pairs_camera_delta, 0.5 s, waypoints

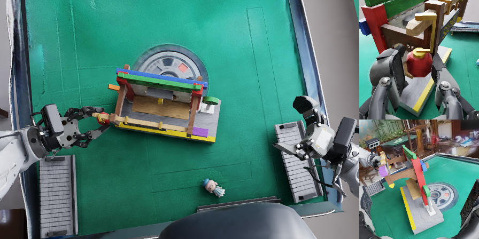R 232 -2 870, -84 -54 -7, 48 -80 35, 120. L -185 -1 954, 94 -35 5, 35 92 -15, 31. Camera 1147, 0 -17 -98

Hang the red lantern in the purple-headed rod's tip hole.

R: grip=+1 | L: position x=+0 y=+0 z=+0 rotation rx=+0.5 ry=-0.1 rz=+0.0 grip=+16
